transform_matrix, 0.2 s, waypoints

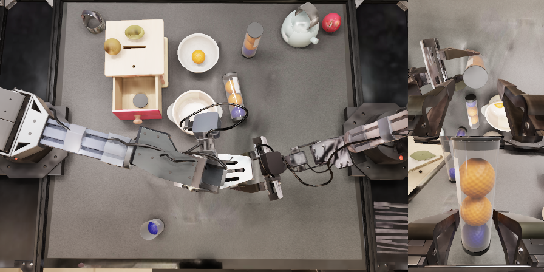R -106 -62 91, -24 90 -36, 97 25 -2, 41. L -109 -34 202, 5 -26 -96, -8 96 -26, 61. Camera -155 9 943, 18 0 -98, 0 -100 0
right matrix: -0.073 0.968 -0.242 -0.106 0.358 0.251 0.899 -0.062 0.931 -0.021 -0.364 0.091; gripper: 0.041
left matrix: -0.995 -0.083 0.048 -0.109 -0.093 0.961 -0.261 -0.034 -0.024 -0.264 -0.964 0.202; gripper: 0.061

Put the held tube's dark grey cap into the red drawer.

right matrix: -0.073 0.968 -0.242 -0.106 0.358 0.251 0.899 -0.062 0.931 -0.021 -0.365 0.091; gripper: 0.000
left matrix: -0.996 -0.082 0.047 -0.109 -0.091 0.961 -0.261 -0.037 -0.023 -0.264 -0.964 0.194
